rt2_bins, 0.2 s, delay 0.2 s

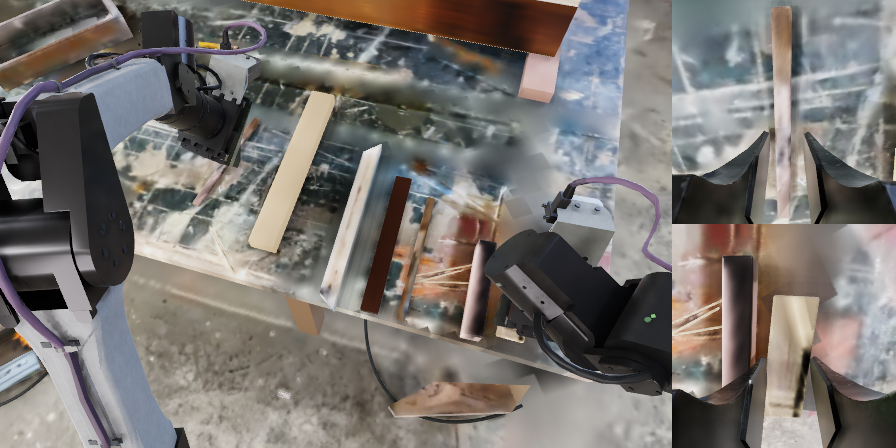R 245 -79 44, 62 -2 -79, -12 -99 -8, 35. L 472 340 17, 42 -19 -89, -40 -92 0, 27. Camera 45 115 624, 46 7 -89, 6 -100 -4

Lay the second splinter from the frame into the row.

0 128 128 128 128 128 128 255 128 128 128 128 128 128 255
